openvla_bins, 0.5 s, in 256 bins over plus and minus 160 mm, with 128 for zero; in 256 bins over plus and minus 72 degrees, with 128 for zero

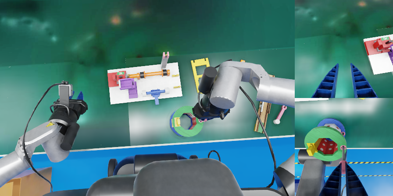R 224 83 871, 3 40 92, 100 -8 0, 8. L -291 -15 933, 2 -55 83, 100 2 -1, 26. Camera 1071, 0 -15 -99

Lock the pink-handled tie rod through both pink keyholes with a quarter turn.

128 130 140 128 128 128 0 128 128 128 128 128 128 67
